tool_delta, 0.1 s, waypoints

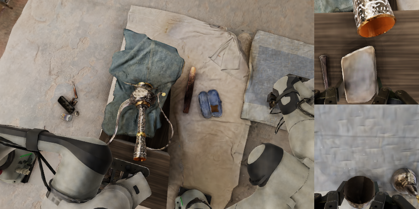R 633 997 189, -1 100 -1, 97 0 -26, 50. L -109 702 -159, -1 100 -1, 96 1 -28, 58. Camera 1045, 0 99 17, 100 0 0

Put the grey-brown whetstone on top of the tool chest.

R507504510499501500460 L501504508500501499460
